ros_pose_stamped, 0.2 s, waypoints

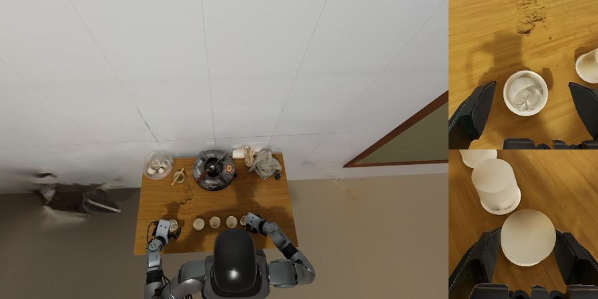R 201 -67 27, 33 63 -70, 88 -47 -1, 50. L 180 291 63, 66 -24 -71, -32 -95 3, 81. Camera 63 34 1166, 42 0 -91, -1 -100 -1
right_pose: {position: {x: 0.2013, y: -0.0674, z: 0.0273}, orientation: {x: -0.793, y: -0.473, z: -0.327, w: 0.204}}
right_gripper: {position: 0.0498}
left_pose: {position: {x: 0.1798, y: 0.2906, z: 0.0630}, orientation: {x: 0.913, y: -0.144, z: 0.375, w: 0.073}}
left_gripper: {position: 0.0810}

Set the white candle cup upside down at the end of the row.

right_pose: {position: {x: 0.2011, y: -0.0717, z: 0.0267}, orientation: {x: -0.794, y: -0.474, z: -0.327, w: 0.194}}
right_gripper: {position: 0.0270}
left_pose: {position: {x: 0.1795, y: 0.2977, z: 0.0654}, orientation: {x: 0.912, y: -0.145, z: 0.378, w: 0.063}}
left_gripper: {position: 0.0815}
